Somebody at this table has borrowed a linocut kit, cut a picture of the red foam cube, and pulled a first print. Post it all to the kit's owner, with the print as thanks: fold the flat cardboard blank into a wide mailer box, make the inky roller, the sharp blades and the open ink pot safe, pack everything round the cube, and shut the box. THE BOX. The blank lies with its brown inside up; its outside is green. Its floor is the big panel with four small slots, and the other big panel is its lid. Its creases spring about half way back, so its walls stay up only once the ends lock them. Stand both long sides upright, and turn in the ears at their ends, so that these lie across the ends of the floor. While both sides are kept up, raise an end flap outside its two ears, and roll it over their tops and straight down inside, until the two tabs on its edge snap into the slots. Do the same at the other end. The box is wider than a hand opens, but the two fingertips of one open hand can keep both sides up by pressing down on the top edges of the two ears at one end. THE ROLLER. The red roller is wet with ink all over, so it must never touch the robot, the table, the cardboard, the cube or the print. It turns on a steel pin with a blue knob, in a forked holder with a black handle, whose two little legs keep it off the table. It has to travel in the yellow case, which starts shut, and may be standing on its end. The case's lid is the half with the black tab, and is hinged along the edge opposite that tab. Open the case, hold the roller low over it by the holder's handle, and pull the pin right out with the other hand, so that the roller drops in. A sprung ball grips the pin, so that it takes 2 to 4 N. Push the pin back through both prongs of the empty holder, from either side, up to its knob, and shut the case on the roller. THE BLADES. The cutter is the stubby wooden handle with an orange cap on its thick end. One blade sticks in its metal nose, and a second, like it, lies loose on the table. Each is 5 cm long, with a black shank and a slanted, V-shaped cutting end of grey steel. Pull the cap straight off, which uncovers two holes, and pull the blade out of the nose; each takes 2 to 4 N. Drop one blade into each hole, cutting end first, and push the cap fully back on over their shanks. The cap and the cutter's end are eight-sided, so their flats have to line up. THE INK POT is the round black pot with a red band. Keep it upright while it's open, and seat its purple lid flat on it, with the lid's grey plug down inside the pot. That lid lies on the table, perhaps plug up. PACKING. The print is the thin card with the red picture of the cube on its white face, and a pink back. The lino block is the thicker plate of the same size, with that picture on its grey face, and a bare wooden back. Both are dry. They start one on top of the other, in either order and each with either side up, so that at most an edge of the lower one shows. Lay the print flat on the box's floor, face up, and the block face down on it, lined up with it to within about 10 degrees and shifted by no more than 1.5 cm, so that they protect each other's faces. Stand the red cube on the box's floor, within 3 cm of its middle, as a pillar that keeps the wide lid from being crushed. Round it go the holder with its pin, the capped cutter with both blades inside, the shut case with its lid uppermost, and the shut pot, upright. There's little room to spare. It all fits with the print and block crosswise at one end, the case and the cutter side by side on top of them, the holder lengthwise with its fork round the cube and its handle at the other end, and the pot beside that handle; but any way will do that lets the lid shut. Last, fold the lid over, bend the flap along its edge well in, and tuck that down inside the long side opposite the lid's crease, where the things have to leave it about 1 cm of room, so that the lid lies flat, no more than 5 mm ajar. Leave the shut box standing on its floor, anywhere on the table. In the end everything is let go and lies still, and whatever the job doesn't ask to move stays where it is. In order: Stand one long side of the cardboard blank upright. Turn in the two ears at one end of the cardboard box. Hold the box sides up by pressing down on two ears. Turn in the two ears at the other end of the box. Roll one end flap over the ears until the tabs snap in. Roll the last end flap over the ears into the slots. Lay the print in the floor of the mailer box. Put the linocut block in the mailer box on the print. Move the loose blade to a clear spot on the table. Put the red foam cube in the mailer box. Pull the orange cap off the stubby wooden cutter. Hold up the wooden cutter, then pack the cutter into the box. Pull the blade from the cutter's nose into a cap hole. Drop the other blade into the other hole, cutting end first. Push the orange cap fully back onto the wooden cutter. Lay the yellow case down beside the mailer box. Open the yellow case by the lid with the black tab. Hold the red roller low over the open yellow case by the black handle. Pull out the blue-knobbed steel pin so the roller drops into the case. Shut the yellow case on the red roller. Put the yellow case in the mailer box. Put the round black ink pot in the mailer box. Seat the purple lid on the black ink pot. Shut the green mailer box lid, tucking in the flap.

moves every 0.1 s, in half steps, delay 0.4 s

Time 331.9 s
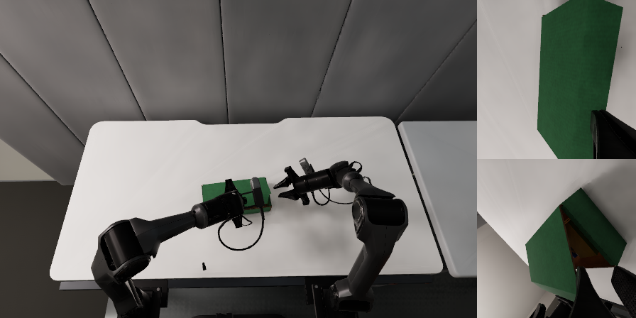C561 R535732346426567505550561438030 L498722332504587548519547414000

hold
hold
hold
hold
hold
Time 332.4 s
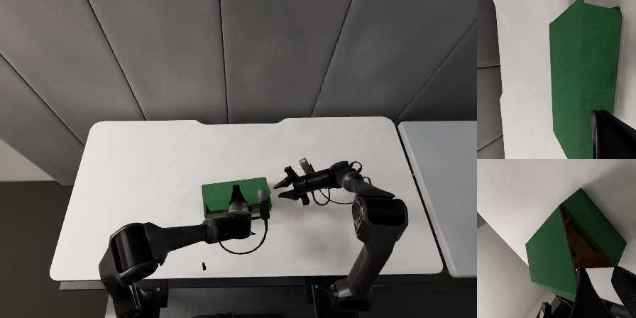C561 R535732346426567505550561438030 L499723333501581558513557419000

hold
hold
R484498501497500500494
R472496502496500499494
R469496502
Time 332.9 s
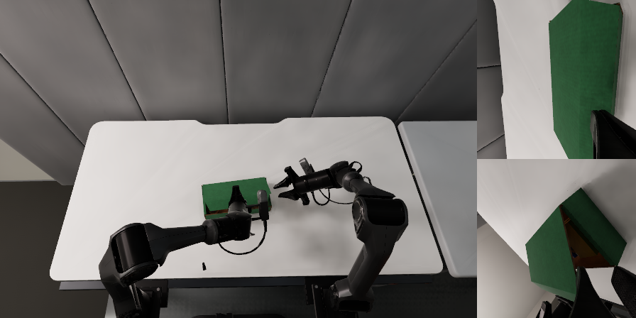C561 R535732346426567505550561438030 L499724333500581559512558419000

R470498501496500499500
R475500502
R477500505497502497500
R479500504
R480500505
R487502504
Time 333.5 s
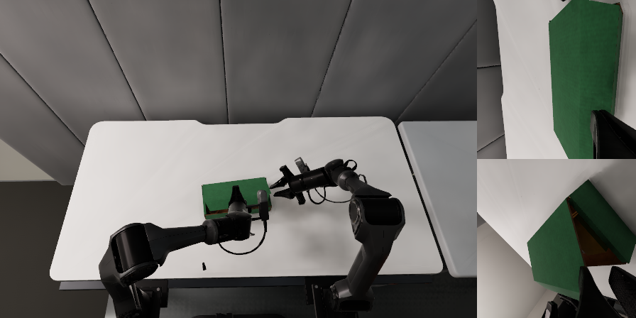C561 R530731346426567503551558437024 L499724333500581559512558419000

R489500505499502499500
R486500505
R489500505499502499475
R491502503499500499475
R496504504500502497489
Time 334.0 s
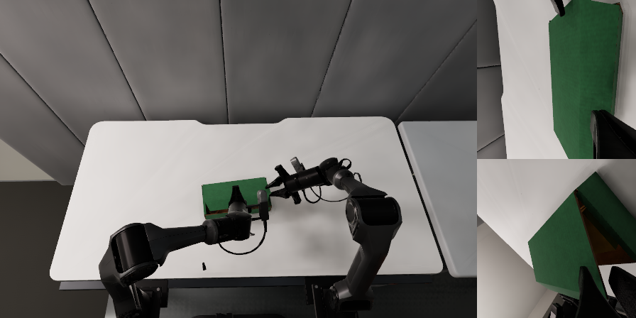C561 R527730347426568502551557435024 L499724333500581559512558419000

R497514494497500497491
R497522489494500497492
R497522489494500497493
R497522489494500497493
R499520490494500497493
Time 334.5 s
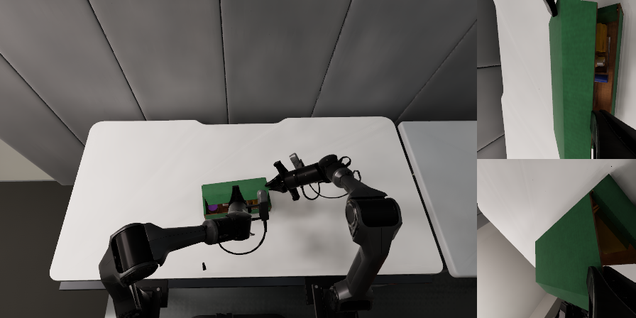C561 R526727349426567504550559437008 L499724333500581559512558419000

R497520489494500497493
R497518489494500497493
R497518489494500497493
R497518489494498497493
R497518489494500497493
R497518489494500497493
R497518489494500497493
R497518489493500498493
R497518489493500498493
R497518489494500497493
R497518489494500497493
R497518489494500497493
R497518489494500497493 L498492518503498500500
R497518489494498497493 L495484538504496501500
R497518489494498497493 L497498534
R497518489494500497493 L498516524
R497518489494500497493 L501534513
R497518489494500497493 L501542507
R497518489494498497493 L497546511
R497518489494498497493 L494550514
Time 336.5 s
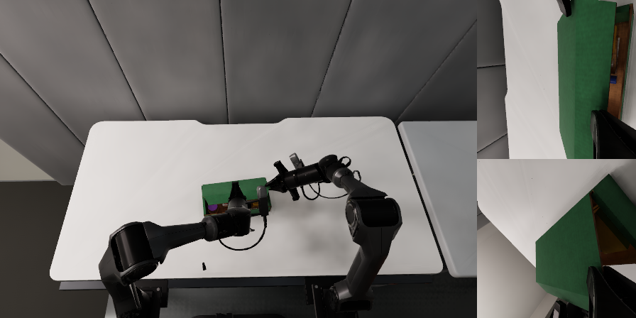C561 R526727349426567505550559437008 L498723336500580560513560421000

R499530482510498499493 L496556510
R499540476527500502493 L496560504
R500538477524498502493 L494550500
R500538480524498502493 L496546499
R502540482521500499493 L496542499
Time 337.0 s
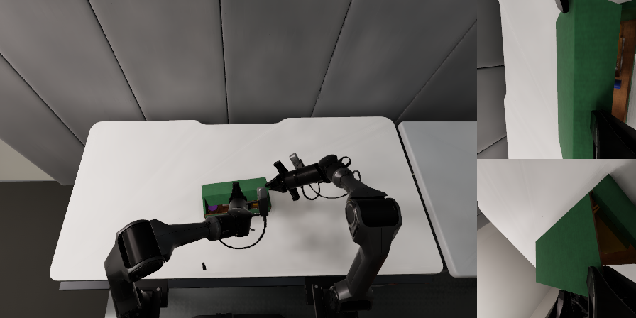C561 R526728349426567505550560437008 L499728338500579561513561422000

R503542480524500499493 L494540497
R503536483516500499493 L494532500
R505534485511500497493 L493528501
R505536485509500497493 L494526503
R507538485510500496493 L494528503
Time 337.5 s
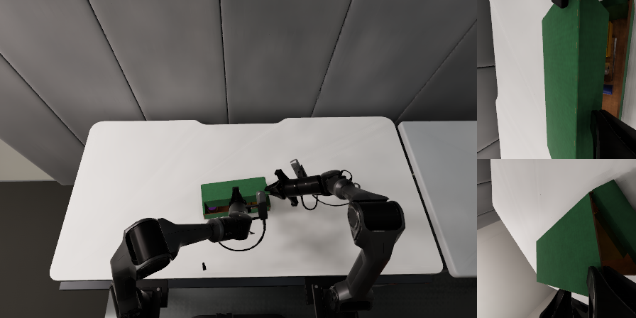C561 R526732347423561520547574452007 L499735336501580560514560421000

R506538486510500496493 L496528501
R509538486507500496493 L496528501
R507534487 L494522503
R507530487 L494516506
R509530489496500493493 L491512506
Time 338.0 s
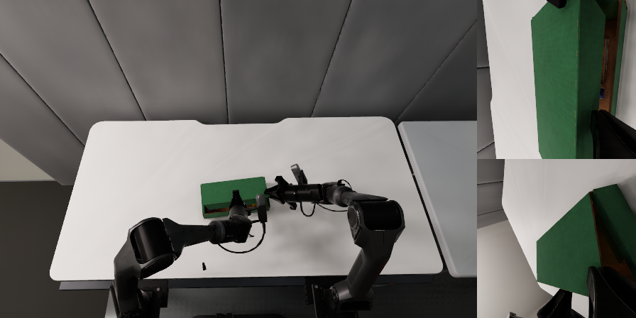C561 R525734346422557527545581462007 L499739335501580560514559421000

R509528489494500494493 L493510504
R509528489494500494493 L493510504
R507528487494500494493 L493510507
R509528489493500493493 L494508506
R509528489493500493493 L494506506
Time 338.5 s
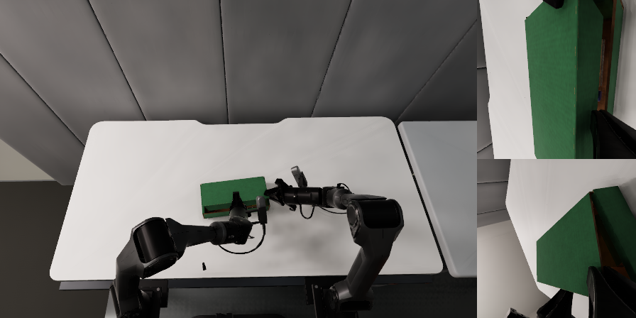C561 R525735345422555529545582464007 L499740335501580560514559421000

R509528489493500493493 L496502504
R506524489494500494493 L496500504
R506524489494500494493 L497498503
R506524489494500494493 L497500503
R506524489493500496493 L497500503
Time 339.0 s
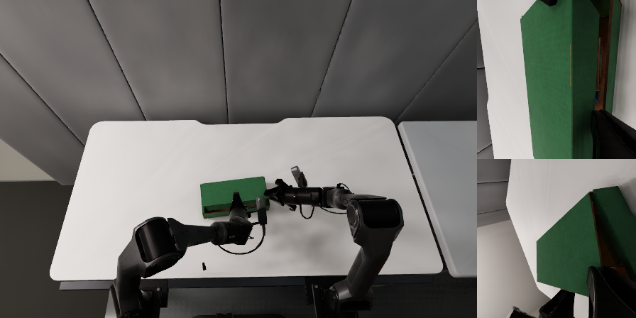C561 R525735346422555529545582465007 L499741335501580560513559420000

R506524489493500496493 L497498503
R506524489493500496493 L497498503
R506524489494500494493 L497498503
R506524489494500494493 L497500503
R506524489494500494493
R506524489493500496493
R507524487493500496493
R506524489493500496493
R506524489494500494493
R506524489494500494493 L498498507
R507524487494500494493 L498498513
R507532487493500496493 L498506513
R507538487492500494493 L501512510
R507536487493500493493 L503510506
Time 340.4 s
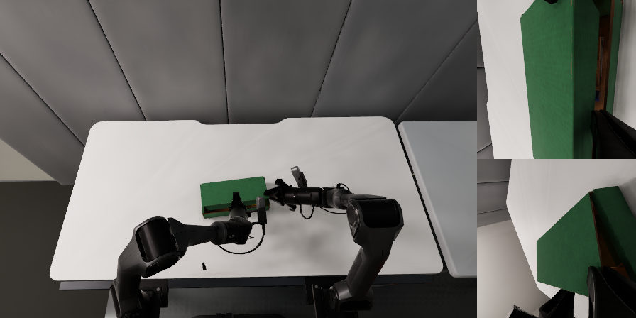C561 R525735346422555529545582465007 L499742335500580560513559420000

R507540487493500493493 L507506502
R509546486492500491493 L510500499
R509548486490502493493 L511498497
R510552485489502491493 L513496496
R512556486487502490493 L513494496
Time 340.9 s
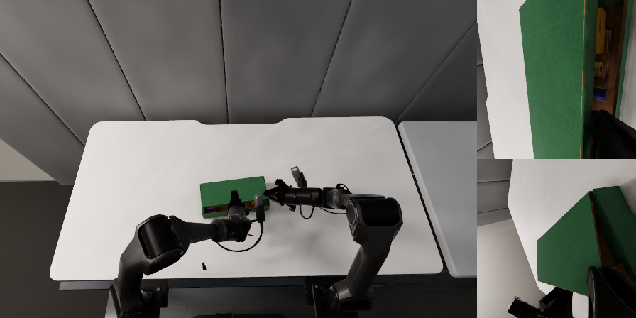C561 R525736346421554529544583466007 L497744337498580560513559421000

R513556485489504488493 L513492496
R513554485487504487493 L511492497
R514554483486504486493 L510494499
R514552483485504487493 L507494499
R516552485485504487493 L507494499
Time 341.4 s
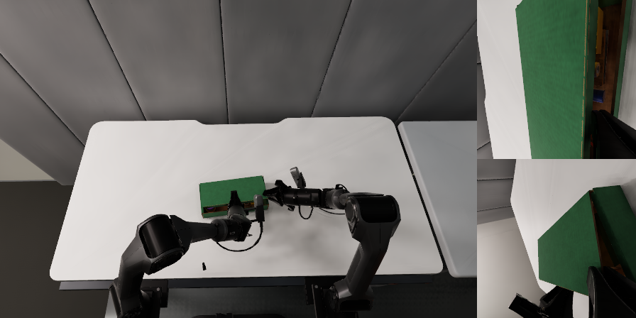C561 R524737346419551529542585469007 L497744337498580559513559420000

R516552485485504487493 L506494500
R516552485485504487493 L503496500
R516552485485504484493
R516550485485504484493
R516552485485504484493
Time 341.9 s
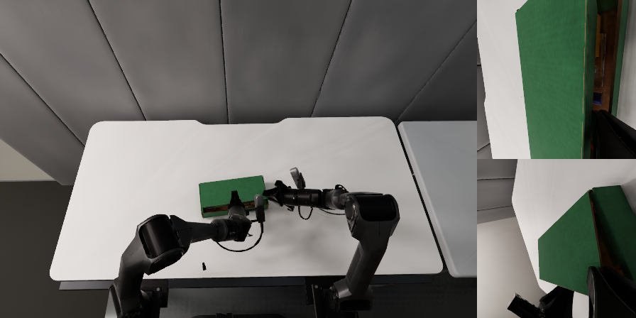C561 R524737346419550529542585469007 L498744337499580559513559420000

R516552485485504484493
R516552485485504484493
R516550485485504484493
R516552485485504484493
R500500500500500500493 L500500500
hold
R501504499
R501506499
R503512497499500499505 L500500497500500500505
R503516497 L500500497
R504522496 L500502494
R503526494 L499502493
R503528494 L499502493
R504530493496502496500 L497504494
R506528492494502494500 L496506496
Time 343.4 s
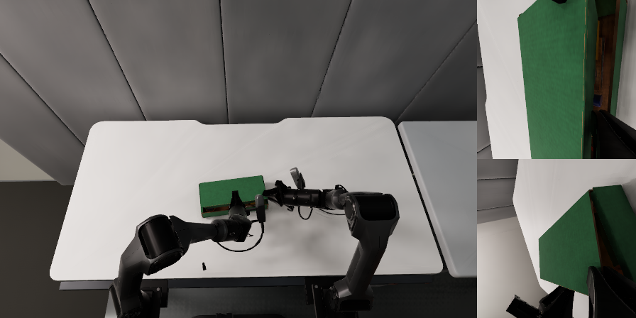C561 R524737346418549530540586470007 L499743337500580560513559421000

R507526493494502494500 L494506497
R507526493493502493500 L493506496
R507526493493502493500 L494506497
R507526493493502493500 L494506497
R507524493493502493500 L494504497
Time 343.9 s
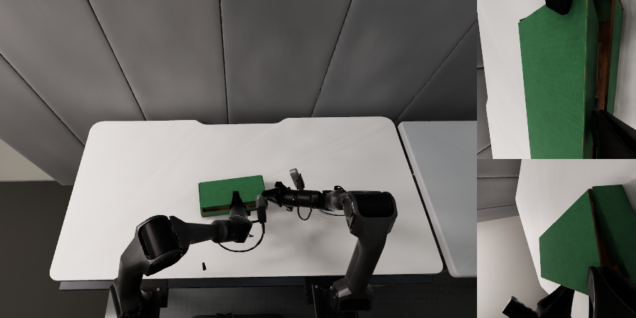C561 R524738346417547530540587472007 L499743337501580560513559421000

R507524493493502493500 L494504497
R507526493493502493500 L494504497
R507524493493502493500 L496504499
R507524493493502493500 L497502497
R507524493493502493500
R507524493493502493500
R507524493493502493500
R507524493493502493500
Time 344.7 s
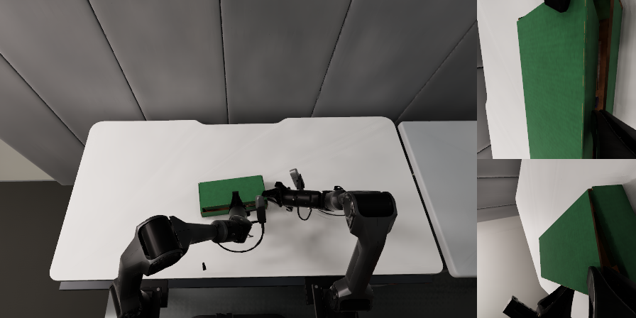C561 R523738346417547530540587472008 L498743336500580560513559421000

R507528493493502493500
R507532493493502493500 L500502497
R507534493493502493500 L501500496
R507536493493502493500 L503500494
R509534494493502493500 L503500497
R509532494492502491500 L503500497
R509530494492504491500
R509528494492504491500 L504500499
R509528494492502491500 L504498499
R509528494492502491500
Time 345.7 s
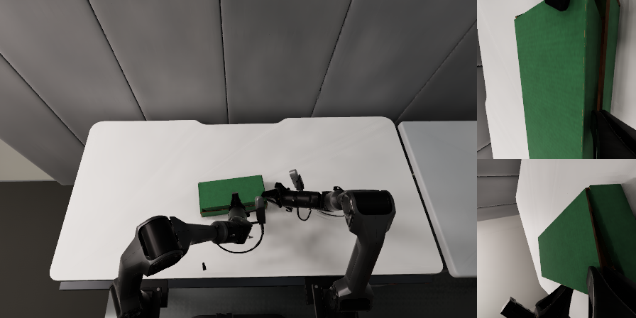C561 R523739346417546530539588473008 L498744336499580560513559421000

R509528494492504491500
R509528494492504491500
R509528494492504491500
R509528494492504491500
R509528494492502491500
R509528494492502491500
R509528494492504491500
R509528494492504491490 L502498493500500500490
R509528494492504491492 L503496486
R509528494492502491492 L489482477
R509528494492502491492 L474470473497498503500
R509528494492504491492 L473458487
R509528494492504491492 L480452502
R509528494492502491492 L485468528
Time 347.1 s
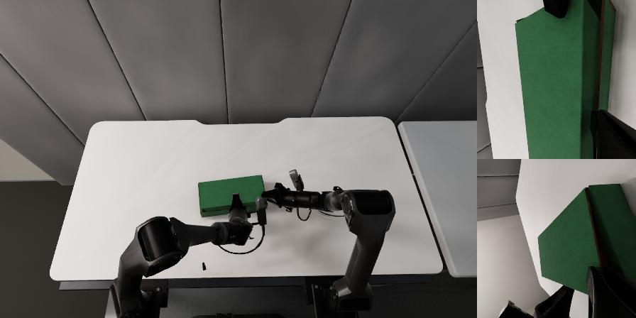C561 R523739346417546530539588473008 L498741334501580560513560421000

R509528494492504491492 L486480552
R509528494492504491492 L489512549
R509528494492502491492 L497540537
R506518497494502494514 L504542518
R503508497497500497509 L508528509
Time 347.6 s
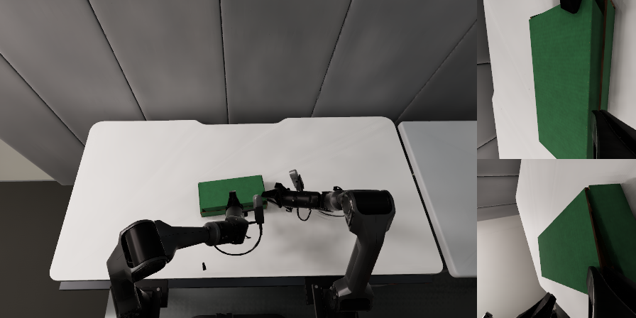C561 R523739346417546530539588473008 L495734336499581559513559420000

R501506499499500499506 L504514504
R503502500 L500510503
R521494493 L500510503
R538486488 L500510503
R551478484 L501510501
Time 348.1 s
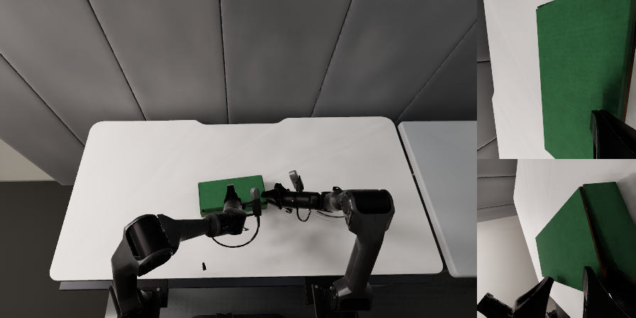C561 R523740345417547529539587470016 L494737340499581559513559420000

R558468485 L501506501
R562458493507500499523 L500514500
R559450504511500503523 L500520500
R546452511513500504512 L500520500
R538450511511500506500 L499520499
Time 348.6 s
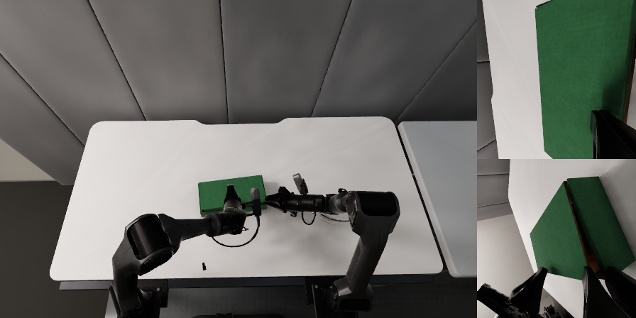C561 R530742340418552526542584466016 L494739340499581559513559420000

R532450510513500507500 L497518497
R530450510513500507500 L496520496
R525452512513500507500 L496520496
R520454512513500507500 L494518497
R514456514511500509500 L496514496
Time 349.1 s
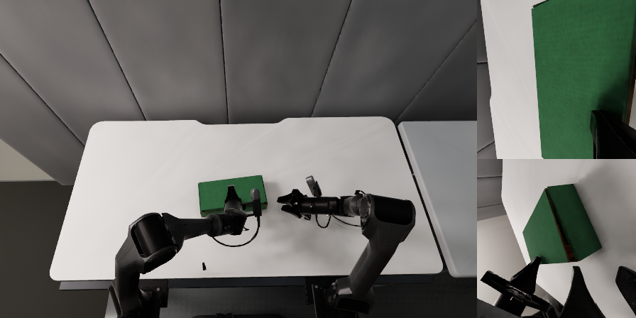C561 R540739338420554526544583466039 L495741341499580560513559421000

R507458516511500509500 L496516496
R503460517513500507500 L496520496
R501460518513500507500 L496524496
R502460520515500507500 L494526494
R502460520514500509500 L493524493
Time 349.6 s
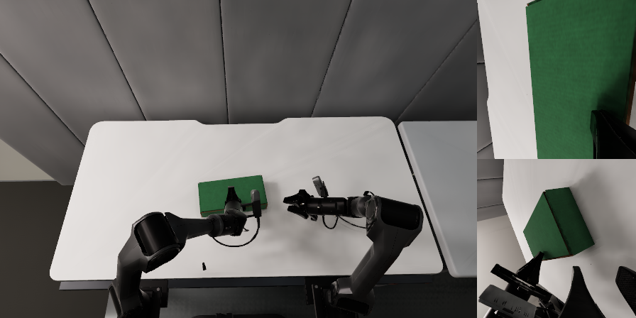C561 R543738337420554525544583465039 L495743341499580560514559421000

R501468518511500506500 L492524491
R500478514508500503500 L490524490494500503500
R501488510506500500500 L490524490494500503500
R500494506 L490524490494500503500
R501498504 L493524490494500503500
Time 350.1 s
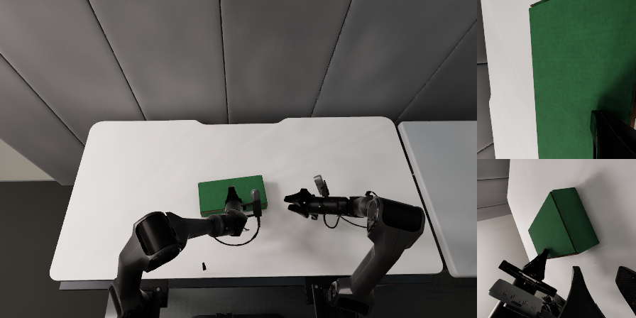C561 R543735338418551527542585468039 L495743342500579561514561422000

L492524489494500503500
L492524489493500504500
L492524489493500504500
L492524489493500504500
L493522490494500503500
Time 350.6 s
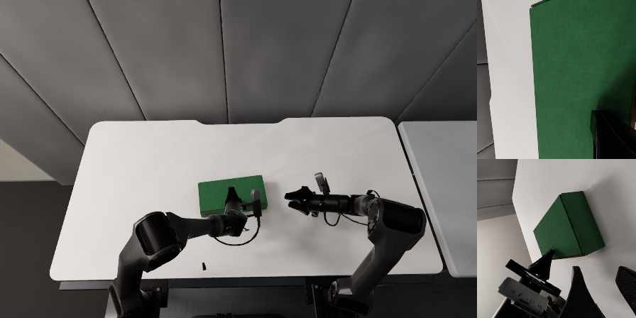C561 R544733339418550528542586470039 L495743342500579561514561422000

L495522489494500503500
L495522489494500503500
L493522490494500503500
L493522490494500503500
L489488483494500503540
L483454477494500503540
L464442454493500504530
L453436434494500503510
L443428430
L442424431
L458444454
